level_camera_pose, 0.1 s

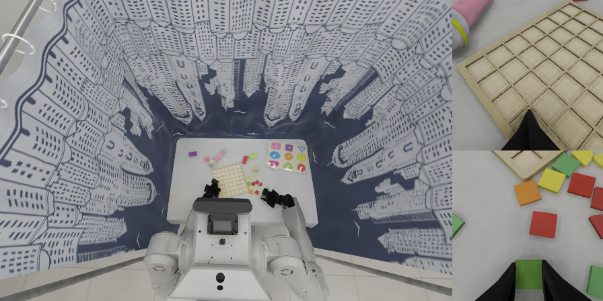R 237 1379 215, -61 76 24, 43 6 90, 24. L -72 1375 309, 38 58 72, 89 0 -46, 0. Camera 1393, -1 93 37, 100 1 0
R559845304439576524543506590024 L482844327538558572589500454000

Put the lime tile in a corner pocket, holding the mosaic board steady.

R559842304440577524543506590020 L482845326537560571589499455000
